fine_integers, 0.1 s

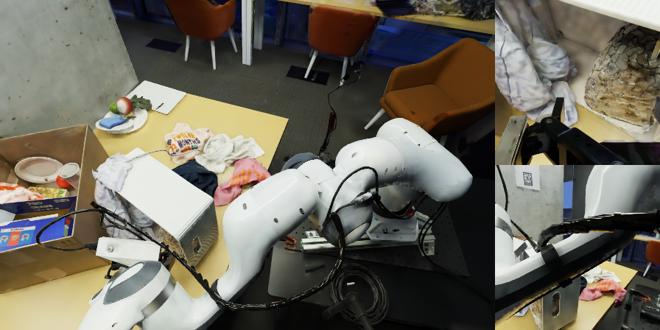R 674 314 227, 24 -72 -65, -97 -19 -15, 89. Camera 344 528 980, 13 -59 -79, -98 -22 0
67416,31445,22736,18928,-16728,10069,8860

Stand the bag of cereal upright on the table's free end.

68414,29111,21618,18526,-17198,9649,8860
